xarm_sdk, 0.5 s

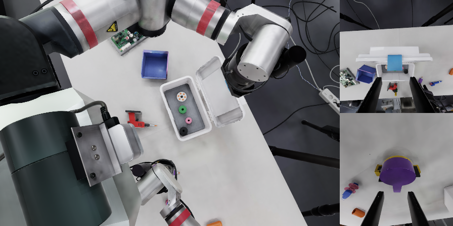R 127 -134 57, 17 -10 -98, 53 85 0, 47. L 442 76 292, 1 0 -100, -7 -100 0, 58. Camera 182 -23 918, 6 14 -99, 91 -40 0
right.set_servo_cartesian([127.1, -134.1, 57.3, -180.0, 11.5, 148.2])
right.set_gripper_position(460)
left.set_servo_cartesian([441.6, 76.2, 292.0, -179.8, -0.6, -4.1])
left.set_gripper_position(563)

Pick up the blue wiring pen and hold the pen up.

right.set_servo_cartesian([111.1, -210.8, 94.0, -179.6, 10.3, 125.2])
right.set_gripper_position(468)
left.set_servo_cartesian([441.9, 76.4, 292.2, -179.8, -0.6, -4.1])
left.set_gripper_position(570)
